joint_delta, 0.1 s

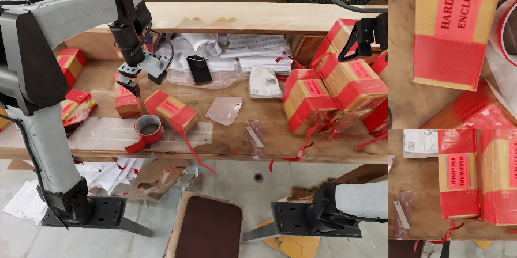R joints -13 77 99 -85 -7 -12, 274 -353 312, 46 1 -89, 1 -100 -1, 98. L joints -17 116 105 -78 6 99, 372 177 136, 0 -11 -99, -90 44 -5, 98. Camera -82 1 553, 56 3 -83, 3 -100 -1

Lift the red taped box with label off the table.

L489532536471495545500
